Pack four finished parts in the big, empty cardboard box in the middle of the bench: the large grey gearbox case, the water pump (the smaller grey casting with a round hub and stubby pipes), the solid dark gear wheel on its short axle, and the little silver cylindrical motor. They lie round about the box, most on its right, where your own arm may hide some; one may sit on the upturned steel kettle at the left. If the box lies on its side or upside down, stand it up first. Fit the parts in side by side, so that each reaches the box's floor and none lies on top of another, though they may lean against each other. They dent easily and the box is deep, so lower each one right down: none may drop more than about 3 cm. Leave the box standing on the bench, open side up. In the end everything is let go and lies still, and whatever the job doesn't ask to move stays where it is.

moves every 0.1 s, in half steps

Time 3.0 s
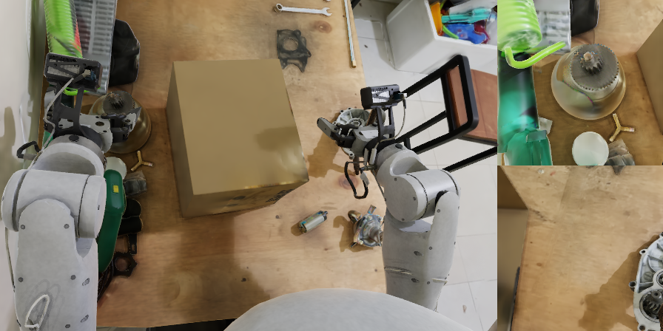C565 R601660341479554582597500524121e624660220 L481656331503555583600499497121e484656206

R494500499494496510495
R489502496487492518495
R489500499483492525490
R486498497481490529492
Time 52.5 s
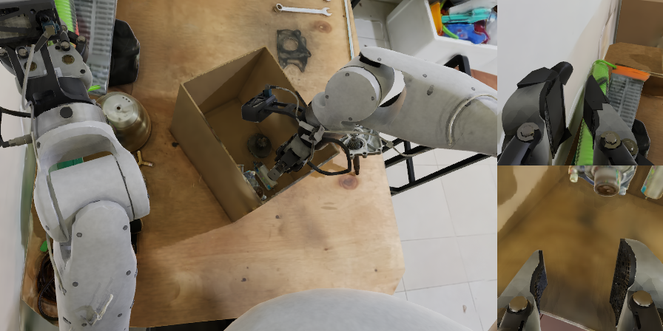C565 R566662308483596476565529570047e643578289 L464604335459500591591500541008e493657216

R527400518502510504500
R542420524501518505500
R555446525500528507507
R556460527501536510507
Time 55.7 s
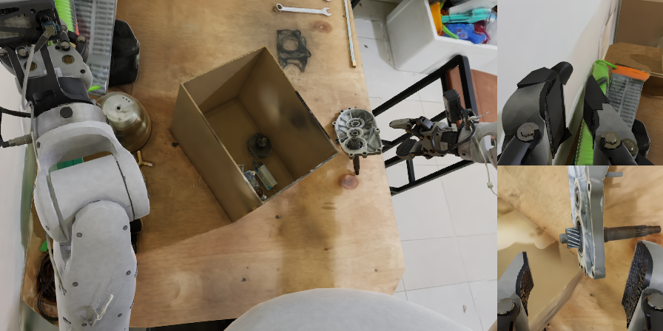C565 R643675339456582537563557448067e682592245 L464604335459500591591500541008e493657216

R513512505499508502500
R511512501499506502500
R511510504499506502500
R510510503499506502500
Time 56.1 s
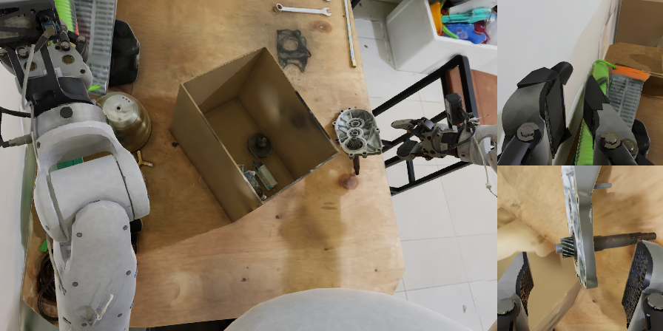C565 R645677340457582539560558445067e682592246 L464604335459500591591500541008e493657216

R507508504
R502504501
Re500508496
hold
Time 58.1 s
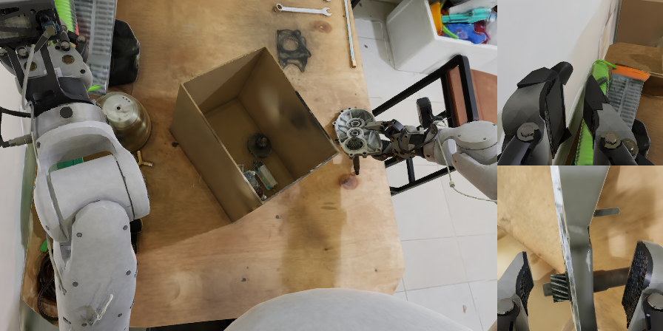C565 R636690344458582539559558444061e678596255 L464604335459500591591500541007e493657216

R497502501500500500460
R497500501500500500460
R497500501500500500465
R497500501500500500477
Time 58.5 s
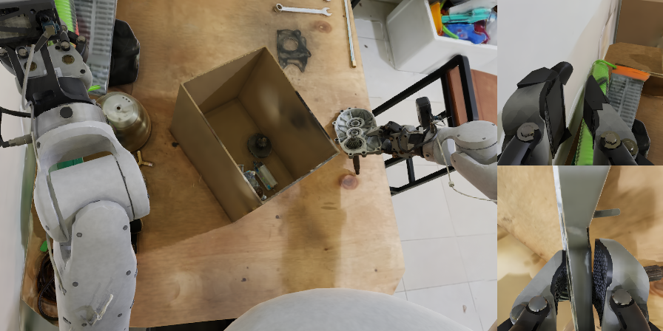C565 R636690344457581540559558444017e678596255 L464604335459500591591500541007e493657216

R501502498500500500484
R501504498500500500484
R501504498500500500484
R501484498
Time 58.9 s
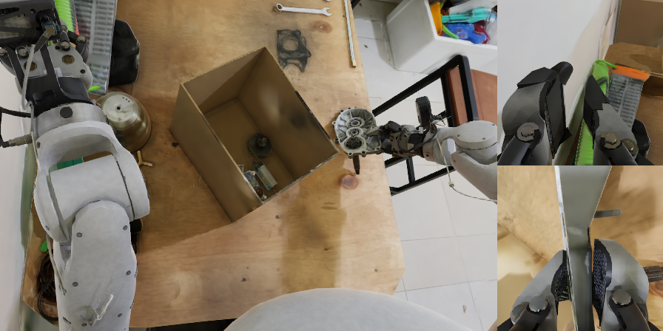C565 R636690344457581540559558444016e678596255 L464604335459500591591500541007e493657216

R501466498
R489436503503502499490
R476412509509502501488
R451390521516502504489
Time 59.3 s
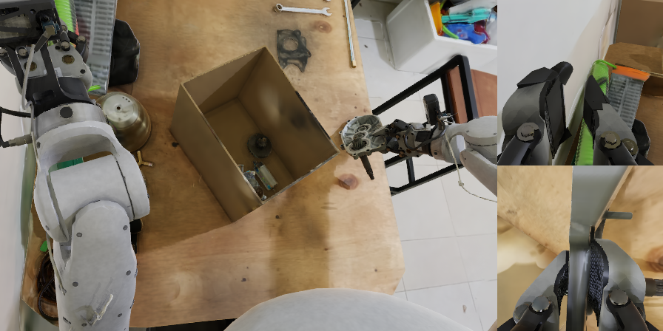C565 R634681342461583539559556442013e680594250 L464604335459500591591500541007e493657216

R439382530520502505488
R429376531522502506488
R427380527522502506490
R427380527523502504490
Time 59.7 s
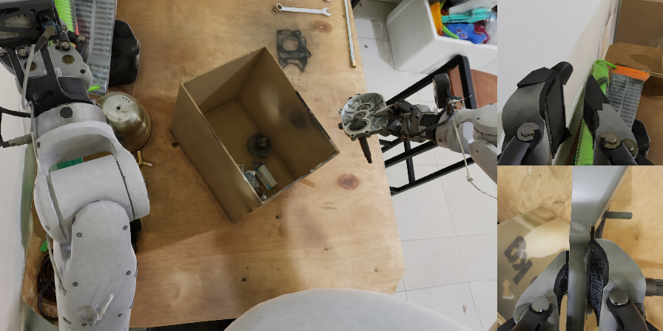C565 R624664344462579548557561445013e681592247 L464604335459500591591500541007e493657216

R428380525523502504490
R426378524523502504490e498502508
R426380524523502504490e494502515
R421384522522500506490
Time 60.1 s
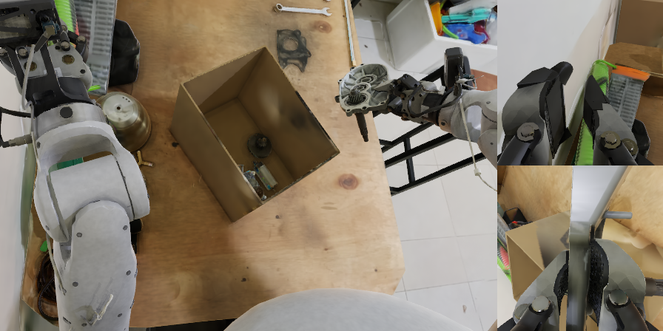C565 R610643348464573558555567450013e681591249 L464604335459500591591500541007e493657216

R421390517521500503490
R427396518521502503490
R433404517521500503490
R457438510514498503490
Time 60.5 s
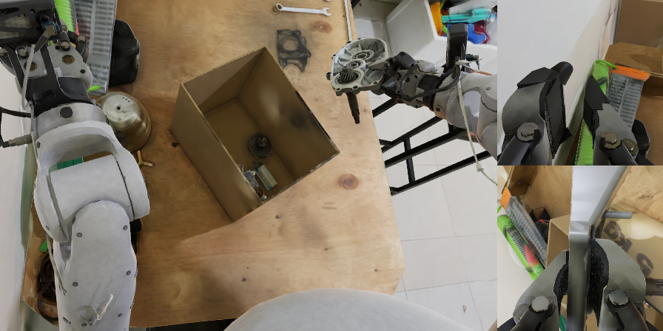C565 R598630350465567565554571455013e678590255 L464604335459500591591500541007e493657216

R480462507510498503490
R495474509508500502490
R495474509508500502490
R495474509507500504490
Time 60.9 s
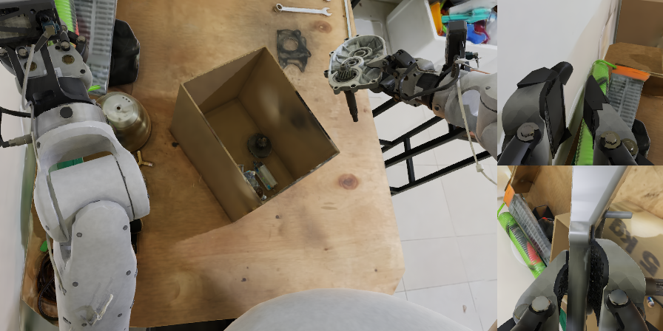C565 R597629350464567565554572456013e678589255 L464604335459500591591500541007e493657216

R495474509507500504490
R496478507505500503490
R500486504
R499494502
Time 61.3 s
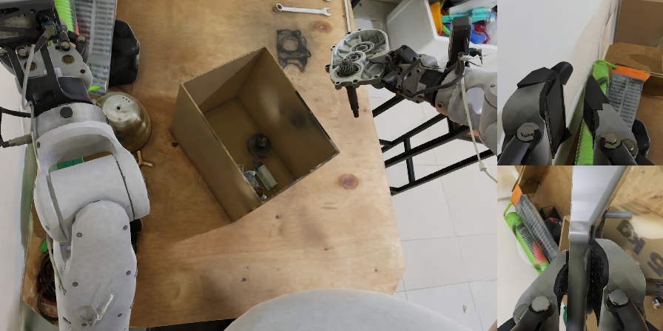C565 R596626350464565567553573458013e678589255 L464604335459500591591500541007e493657216

R499496502
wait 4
R484490500504502500490
R468478500507502500490
R443472495505502499490
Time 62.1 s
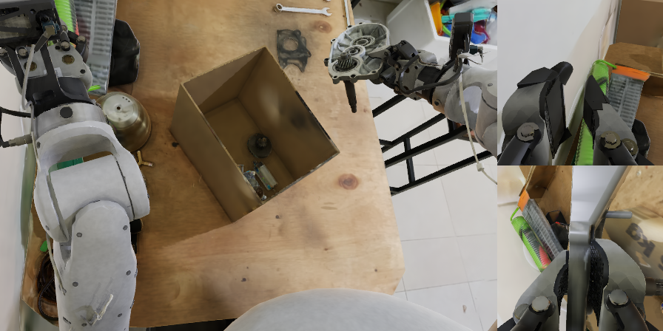C565 R593623351466563570552575459013e676589258 L464604335459500591591500541007e493657216

R432474491
R426480488498502496490
R426486485495504497490
R424496484493504496490
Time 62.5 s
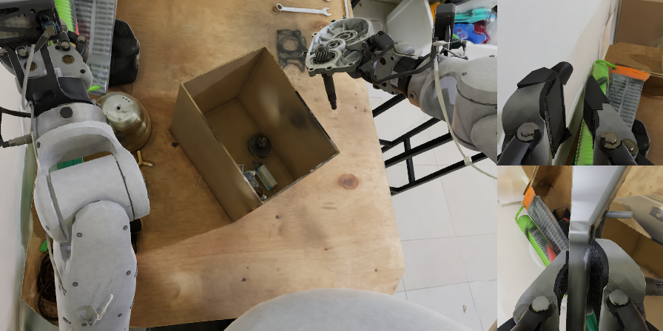C565 R580620349470565570551573454013e669586269 L464604335459500591591500541007e493657216

R424502484491504495490
R427510483491504495490
R428514482493504496490e442472550
R431522479491504495490e439474546
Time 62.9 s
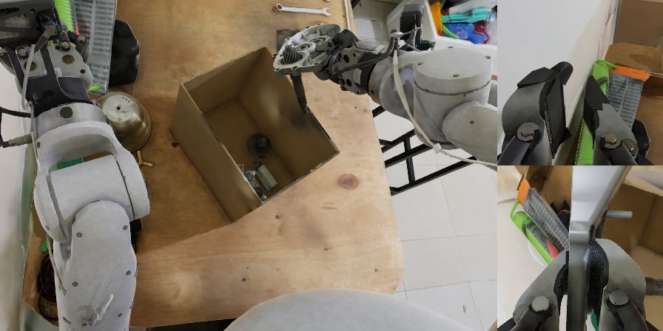C565 R566621346474570567549569447013e658582280 L464604335459500591591500541007e493657216

R433522480492504493490
R432524482491504495490
R431526479491502495490
R436532479491504495490
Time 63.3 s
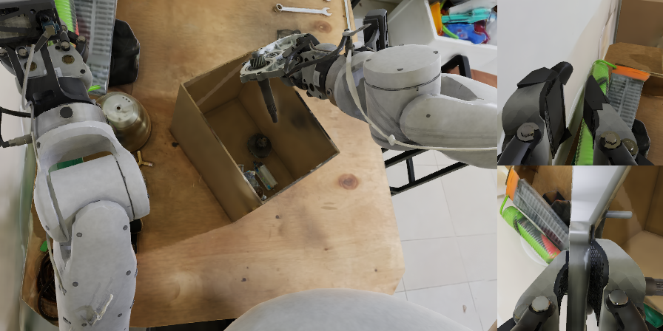C565 R553625342479574564547565441013e645580288 L464604335459500591591500541007e493657216

R438538480490506494490
R452552484492502493490
R466562487e463506513
R487574495e483512506
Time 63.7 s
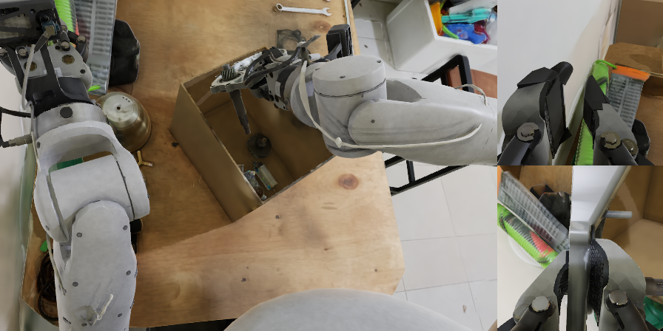C565 R544632340481576562546562437013e635581292 L464604335459500591591500541007e493657216

R500578500
R506578506
R506582506
R504580505
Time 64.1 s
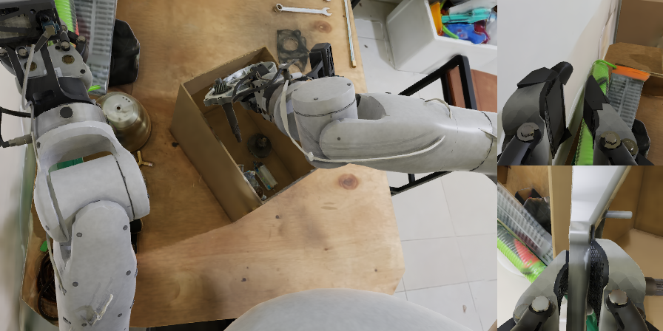C565 R544648341481576562547562437013e634587293 L464604335459500591591500541007e493657216

R504580500
R503580495
R503580495
R503580495
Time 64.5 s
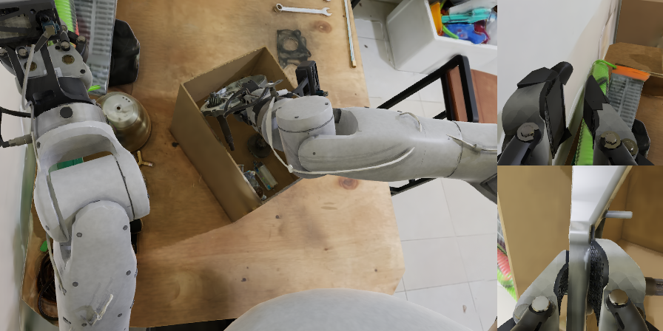C565 R544660342481576562547562437013e632593293 L464604335459500591591500541007e493657216

R503582495
R502580492e493552496
R502574492e494550494
R501554491
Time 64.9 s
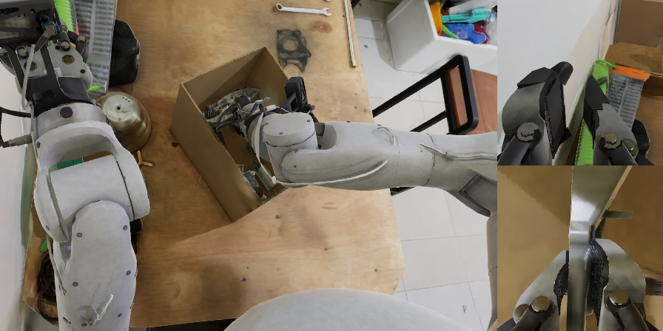C565 R544674342482576562547562437013e631601293 L464604335459500591591500541007e493657216

R500542493
R500538496
R501540494
R502534492
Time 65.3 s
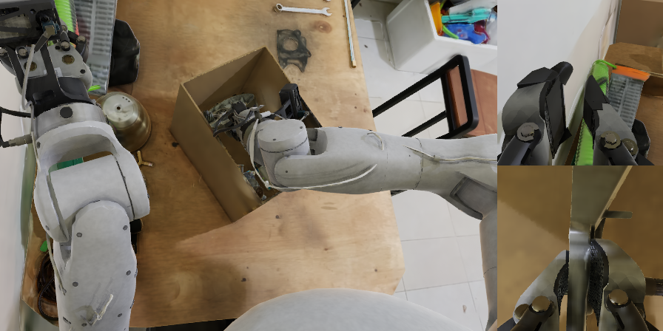C565 R544681342482577562547562437013e629605292 L464604335459500591591500541007e493657216

R501524494
R501520494
R500520496
R500524493
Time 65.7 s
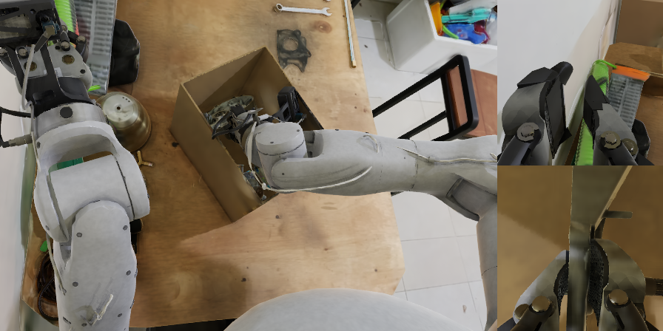C565 R544684342482577562547562437013e629606292 L464604335459500591591500541007e493657216

R500524493
R501522494
R501516494498498499540
R501510494499498497540e502512497
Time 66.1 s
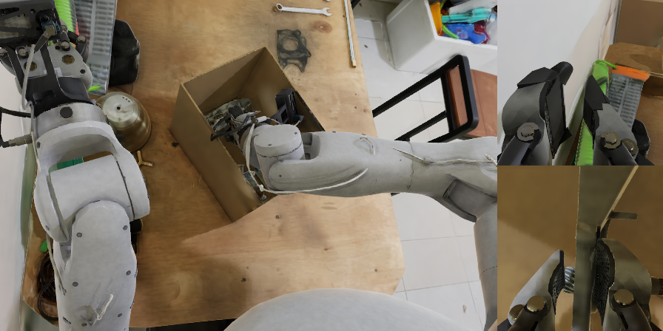C565 R544685342481576562546563437031e628607292 L464604335459500591591500541007e493657216

R502510492499498497537
R504516489497498498517
R506516490497498498505
R505520487496498495500
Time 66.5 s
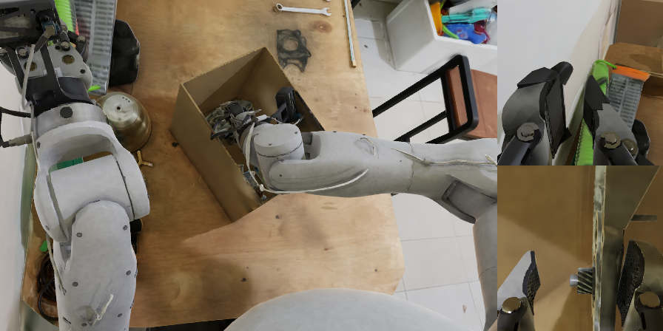C565 R544685342481576563546563438058e629608292 L464604335459500591591500541007e493657216

R504516489
R502510492
R502506497
R501504498
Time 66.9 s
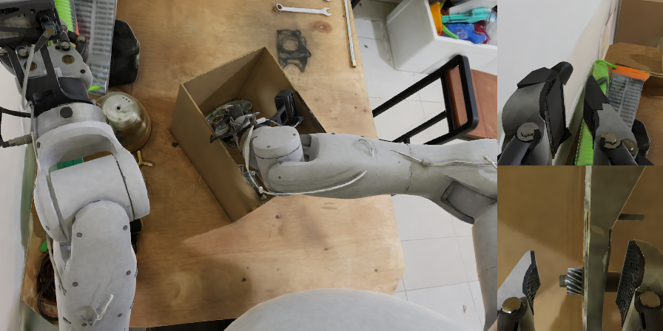C565 R544687341482576562547562437058e629608292 L464604335459500591591500541007e493657216

hold
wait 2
R503482486
R509464473
R506428478
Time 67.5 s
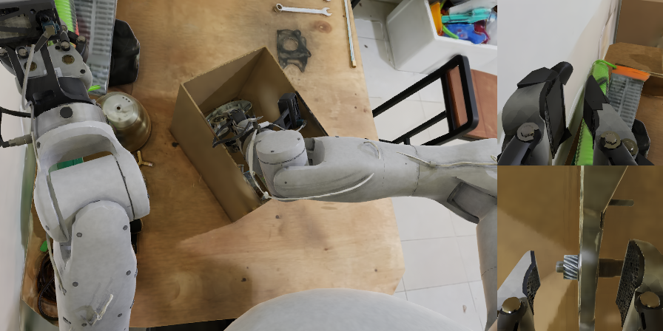C565 R545683337483577561548561437058e631606292 L464604335459500591591500541007e493657216

R503402490
R500382500
R500378504e526464499
R512378502e533464494
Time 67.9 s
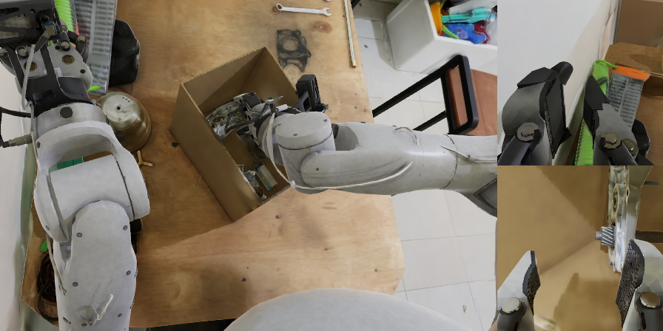C565 R546664336483577561549560437058e635599292 L464604335459500591591500541007e493657216

R525382496
R547392490
R564398486
R566422485
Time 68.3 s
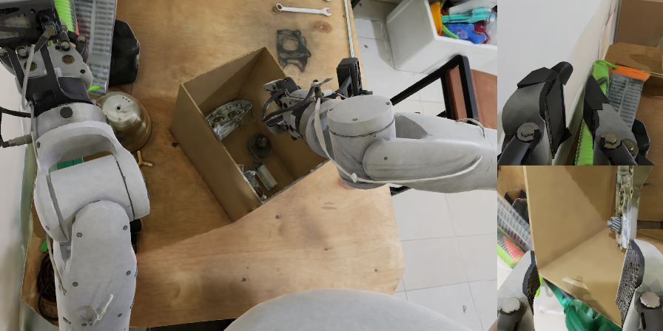C565 R556641333482577561548561437058e646590288 L464604335459500591591500541007e493657216

R563440487
R559452485e560460460
R559452485e557458457
R553458489
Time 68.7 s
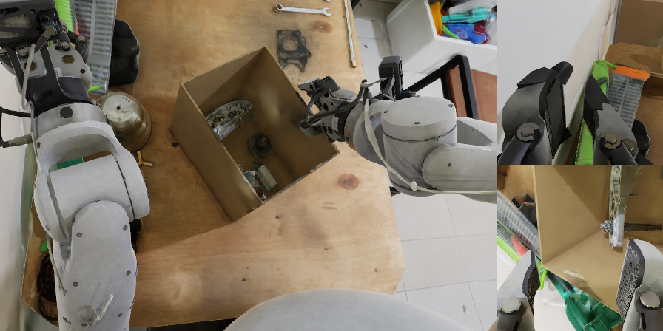C565 R567632329482577561548561437058e657583281 L464604335459500591591500541007e493657216

R544466491
R524480495
R509488501
R500496500
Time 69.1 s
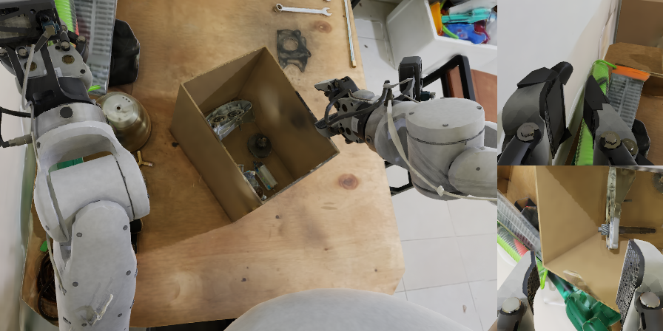C565 R571629328482577561548561437058e661582277 L464604335459500591591500541007e493657216

hold
hold
hold
hold
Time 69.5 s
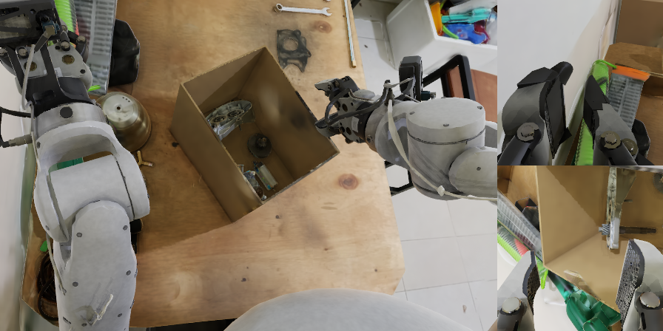C565 R571629328482577562548561437058e661582277 L464604335459500591591500541007e493657216

hold
hold
hold
hold
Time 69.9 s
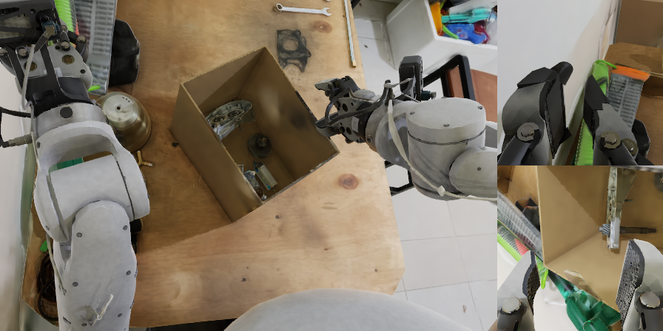C565 R571629328482577562548562437058e661582277 L464604335459500591591500541007e493657216

hold
hold
hold
hold
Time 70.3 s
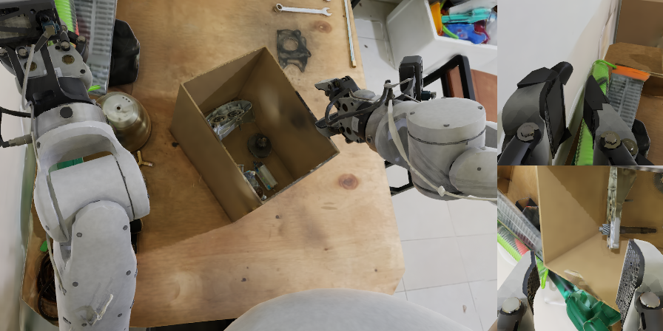C565 R571629328482577562548562437058e661582277 L464604335459500591591500541007e493657216

done
